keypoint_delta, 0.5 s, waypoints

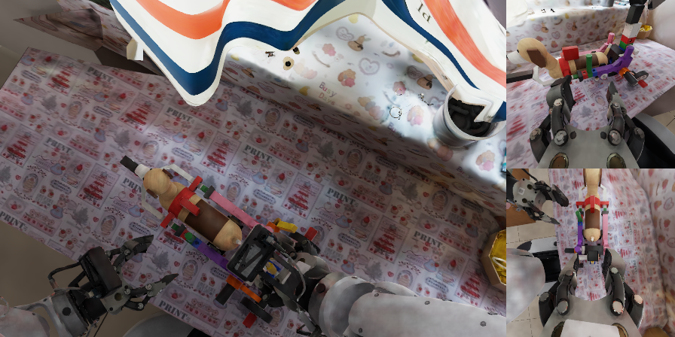R 15 832 59, -56 72 40, 59 0 81, 44. L -150 923 63, 82 18 54, 55 0 -83, 60. Camera 1030, 0 97 23, 100 0 0

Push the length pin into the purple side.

R499428519528529477534529484 L500501500502499497497499504
